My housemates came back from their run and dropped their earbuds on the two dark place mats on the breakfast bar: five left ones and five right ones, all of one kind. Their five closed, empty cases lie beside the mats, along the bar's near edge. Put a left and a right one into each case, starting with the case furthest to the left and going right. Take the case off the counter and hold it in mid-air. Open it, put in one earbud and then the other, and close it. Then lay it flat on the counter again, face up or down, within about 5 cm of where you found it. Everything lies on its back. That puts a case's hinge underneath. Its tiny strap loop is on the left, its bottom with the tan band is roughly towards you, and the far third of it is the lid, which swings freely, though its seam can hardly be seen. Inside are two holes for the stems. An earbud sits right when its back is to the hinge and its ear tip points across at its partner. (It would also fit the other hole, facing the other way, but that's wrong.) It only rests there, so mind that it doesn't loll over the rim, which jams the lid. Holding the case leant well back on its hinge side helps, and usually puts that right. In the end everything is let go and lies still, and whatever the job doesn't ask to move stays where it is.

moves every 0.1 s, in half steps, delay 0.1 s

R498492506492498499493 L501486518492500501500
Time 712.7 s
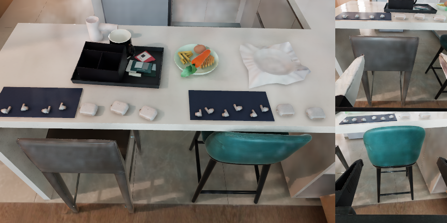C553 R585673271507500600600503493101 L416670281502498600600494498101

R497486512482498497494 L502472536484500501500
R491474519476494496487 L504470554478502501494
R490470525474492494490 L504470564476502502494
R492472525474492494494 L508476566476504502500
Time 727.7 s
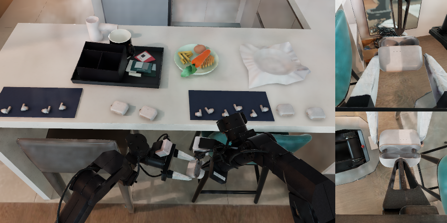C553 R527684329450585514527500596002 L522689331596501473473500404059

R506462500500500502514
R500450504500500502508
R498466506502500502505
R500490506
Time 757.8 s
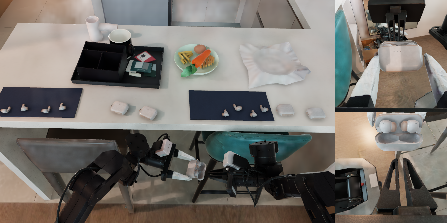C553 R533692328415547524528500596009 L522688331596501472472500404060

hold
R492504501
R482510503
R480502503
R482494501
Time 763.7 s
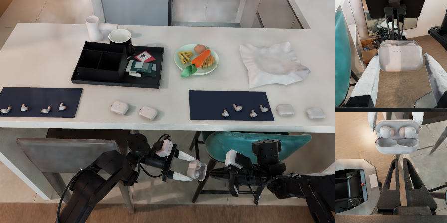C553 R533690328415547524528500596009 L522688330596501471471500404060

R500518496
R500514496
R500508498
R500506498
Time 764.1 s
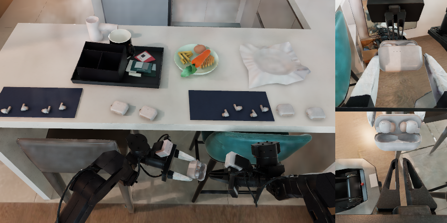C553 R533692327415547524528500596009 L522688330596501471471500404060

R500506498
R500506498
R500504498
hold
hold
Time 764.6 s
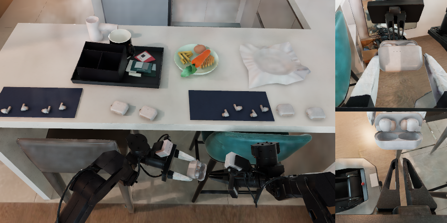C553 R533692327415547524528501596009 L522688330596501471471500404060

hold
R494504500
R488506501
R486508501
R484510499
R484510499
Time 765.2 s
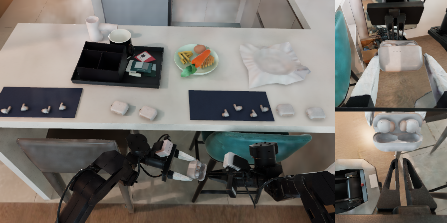C553 R532693328415547525528500596009 L522688330596501472471500404060

R484510499
R486500499
R490490499
R492486501
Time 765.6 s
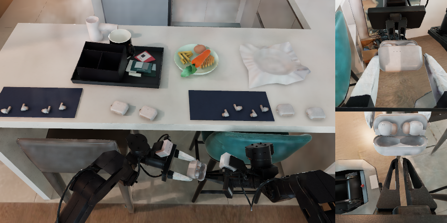C553 R530695328415547524528501596009 L522688330596501472471500404060

R498484502
R502482502
R504480504
R504478504
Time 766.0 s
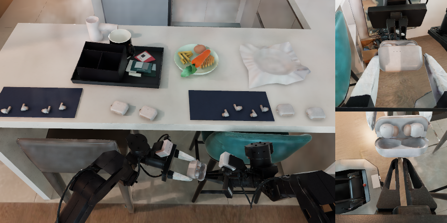C553 R530694327415548523528503596009 L522688330596501472471500404060

R504476504
R504478504
R498478504
R496478502
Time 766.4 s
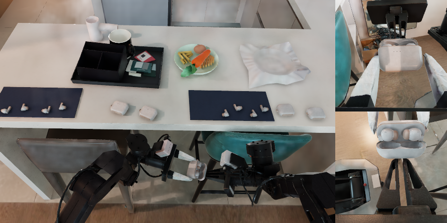C553 R530691327415548523528503596009 L522688330596501472472500404060

R496478502
R492478503
R490480505
R488482503
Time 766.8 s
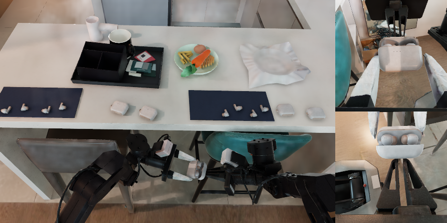C553 R530689328415548524528502596009 L522688330596501472472500404060

R486482503
R484482503
R486486503
R488488501
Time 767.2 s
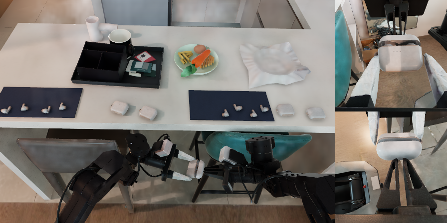C553 R529687329415548524528502596009 L522688330596501472472500404060

R488488501
R490490501
R490492501
R492494501
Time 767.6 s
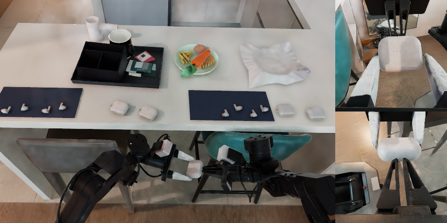C553 R528686329415548524528502596009 L522689330596501472472500404060

R492494499
R494494498
R494494498
R494494498
R496496498
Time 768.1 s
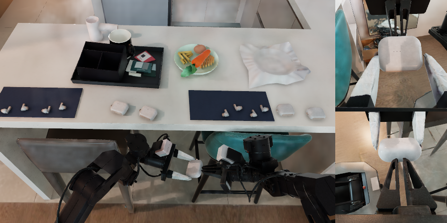C553 R527686329416548524528501596009 L522688331596501472472500404060

R496496500
R498498500
hold
hold
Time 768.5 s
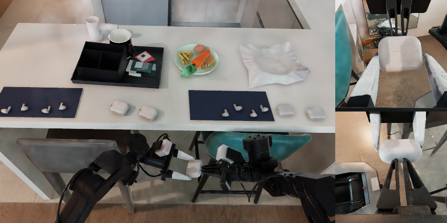C553 R527686329415548524528501596009 L522688331596501472472500404060

hold
R504496498
R508492497
R512480499
R518468501
R514474503
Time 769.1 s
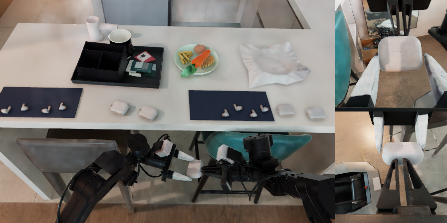C553 R527684327415548522526502596009 L522689330596501472472500404060

R513488507
R510498505
R512500505
R510502505
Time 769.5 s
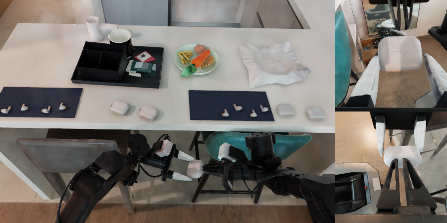C553 R527681327415547522526502596009 L522688330596501472472500404060

R511500507
R508500503
R506500504
hold
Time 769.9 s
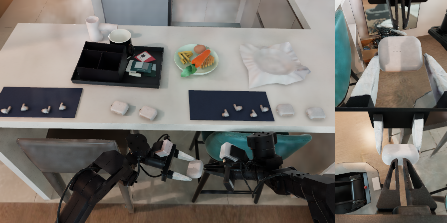C553 R528681328415547523527501596009 L522688330596501472472500404060

hold
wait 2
L482494507500490502490
L467488514500482506490
L447482522499474510490
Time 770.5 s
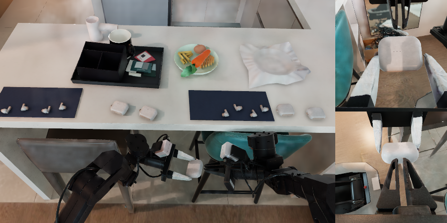C553 R528681328415547524528501596009 L521688331597502475475501403060

L436478528499470510490
L430476529499468510490
L430480531499468512490
L432482531499468512490
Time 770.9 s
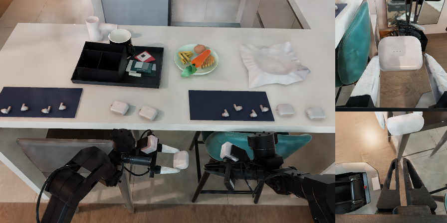C553 R528681328415547524528501596009 L509684337599509496496501400060

L432484531497468512490
L432486531497468512490
L432486531497466512490
L432486533497468510490
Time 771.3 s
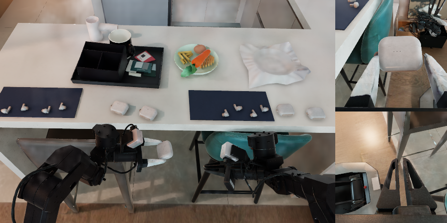C553 R528681328415547524528501596009 L496681344597518519519500402060

L432488531497468510490
L430492533495468510490
L432492531493468511490
L432490535495468510490
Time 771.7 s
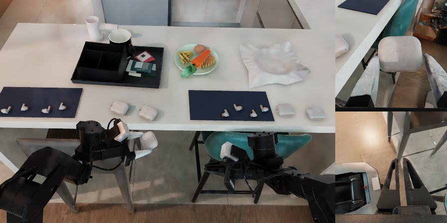C553 R528681328415547524528501596009 L484679351588525539541500409060

L434490533495468510490
L434492535493468509490
L434490535493470509490
L434488537493468509490
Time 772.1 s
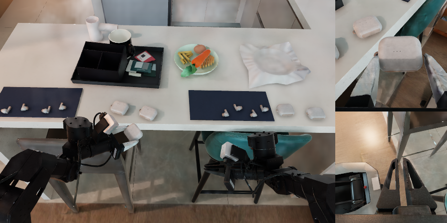C553 R528681328415547524528501596009 L471678358575534556560500420060

L434488537495468508490
L434490537492468507490
L434494539490468507490
L435494541492468507490
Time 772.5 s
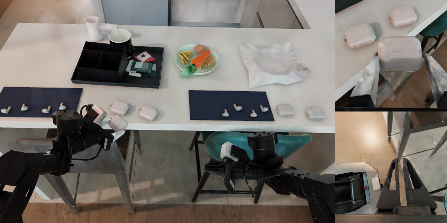C553 R528681328415547524528501596009 L458677365558541570577500436060

L437496540492468505490
L437500540490468505490
L437506540488470505490
L439512542488470505490
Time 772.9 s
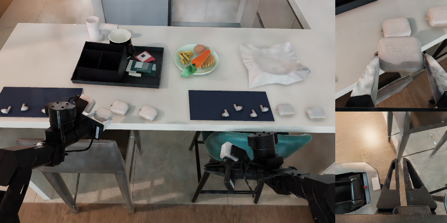C553 R528681328415547524528501596009 L445675373540547579589501455060

L439516544488468505490
L447524546488470503490
L457526543490474501490
L468526532492480501490
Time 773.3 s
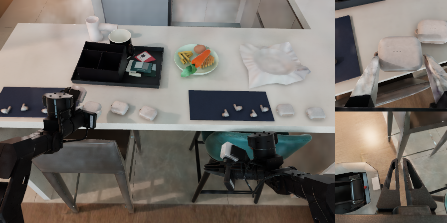C553 R528681328415547524528501596009 L434678382521554582597500475060

L482530523494488502490
L489530521494492500490
L491528519496494500490
L493524515
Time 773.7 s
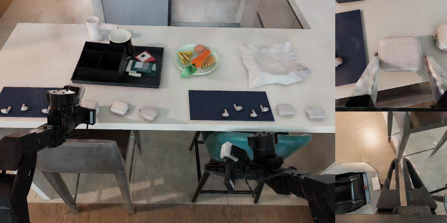C553 R528681328415547524528501596009 L430682387513557581599500484060

L495518508498496500490
L494516506
L496516504
L498520500
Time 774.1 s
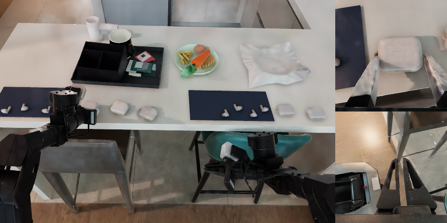C553 R528681328415547524528501596009 L430685388512557581599500485060

L498524498
L498522496
L498518498
L498512498
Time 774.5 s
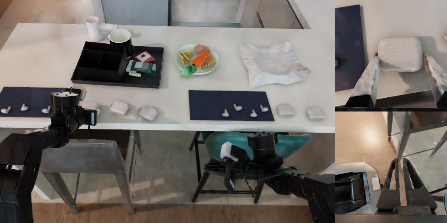C553 R528681328415547524528501596009 L430687389512557581599501485060

L498508498
L498508498
L498508498
L498506498
L498504498
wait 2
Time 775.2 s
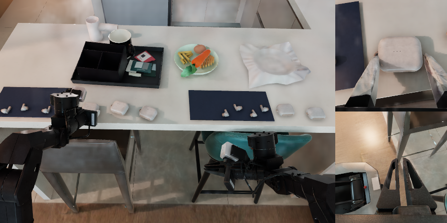C553 R528681328415547524528501596009 L430688388512557581599500485060

hold
hold
L500500500500500500514
L500500500500500500514
L500500500500500500512
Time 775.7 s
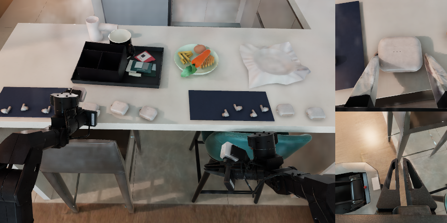C553 R528681328415547524528501596009 L430688388512557581599500485065

hold
hold
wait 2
L499476492
L499452486
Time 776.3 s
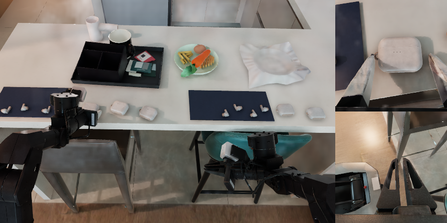C553 R528681328415547524528501596009 L430688388512558581599500485072

L503434480502504500500
L509426479506506500500
L533442478504512500500
L555452480502518500500
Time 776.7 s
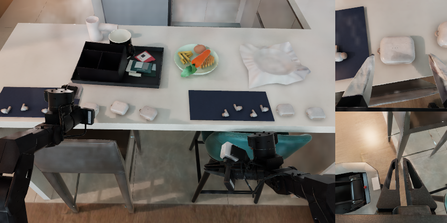C553 R528681328415547524528501596009 L430678383513558580599500484072

L573468487502522500500
L580480493504522498500
L552490496502514500500
L546498499502512500506
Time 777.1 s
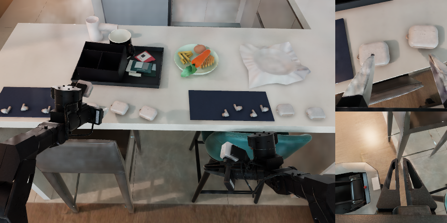C553 R528681328415547524528501596009 L441674381522558579596500473072

L548500503502512500506
L550504503502514500500
L538504501500510500500
L526508506
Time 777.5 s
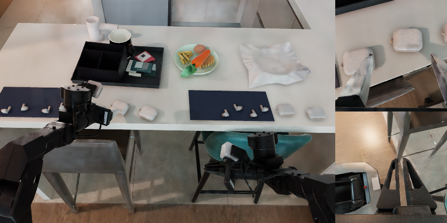C553 R528681328415547524528501596009 L448674381527557578594500467078

L521510509502504500500
L522514506
L518514505
L518512505
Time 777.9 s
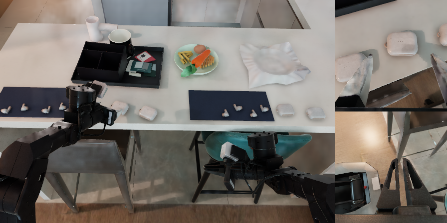C553 R528681328415547524528501596009 L452676383529556577594500465078

L516514505498504500500
L516512505
L516508505
L514504503
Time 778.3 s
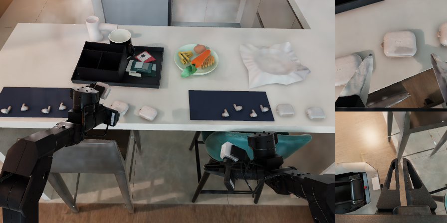C553 R528681328415547524528501596009 L453679384529557577593500464078

L510500501
L508496501
L506496502
L506496502
L506496500
L506498500
L504498500
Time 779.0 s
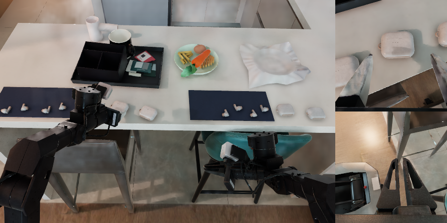C553 R528681328415547524528501596009 L454679384530557576593500464078

hold
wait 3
L503522512
L508544526502498500500
L508562530
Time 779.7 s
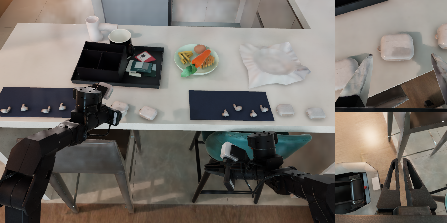C553 R528681328415547524528501596009 L455680385530556577593500463078

L508562524
L503538514
L503518508
L502508504
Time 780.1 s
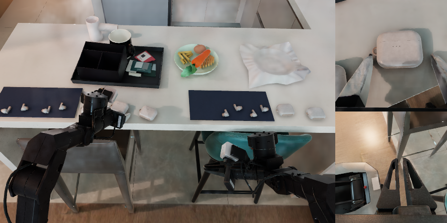C553 R528681328415547524528501596009 L456689389530557577593500464078

L500504502500498500460
L498504502498498500460
L498502500498500500460
L500502500500500500460
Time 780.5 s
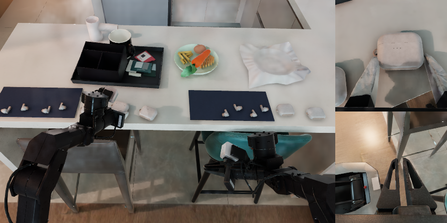C553 R528681328415547524528501596009 L457689390530556577593500464060

L498502500500498500460
L498502500500500500460
L500494500
L500486500
L497466492
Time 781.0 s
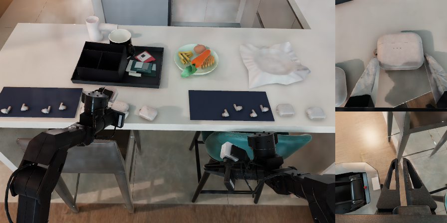C553 R528681328415547524528501596009 L456689390529557577593500464060

L495448486
L495452492
L498466500
L500488502
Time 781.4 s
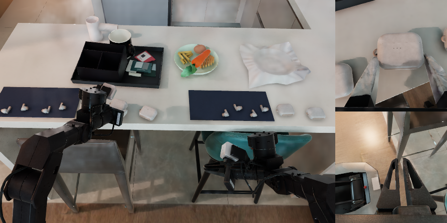C553 R528681328415547524528501596009 L456682388529557577593500464060

hold
hold
L498496502
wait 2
R504498500498502496500 L511490489504508498490
R508496499497502492500 L522482476506516498490
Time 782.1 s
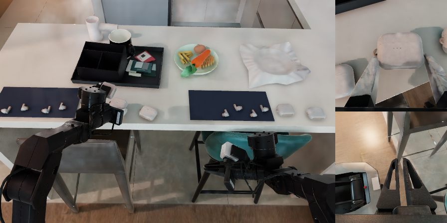C553 R529681328415548524528502596009 L457682388530556577593500463059

R510490503497502490500 L535482462508522495490
R514484505497502488500 L547478455512528493490
R516484505499502486500 L559484450512532493490
R516484505499502486500 L559490452512530493490
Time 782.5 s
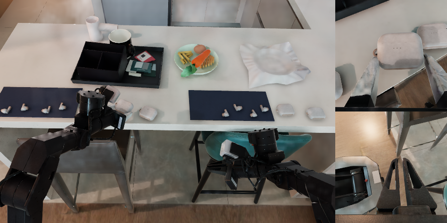C553 R531680328421556523529502596009 L465678380547549574584500446059

R516484503497502486500 L559496454510530493490
R516484505497502486500 L559498454509530491490
R514484505497502486500 L559500456509530491490
R514484505497502486500 L559502456509530491490
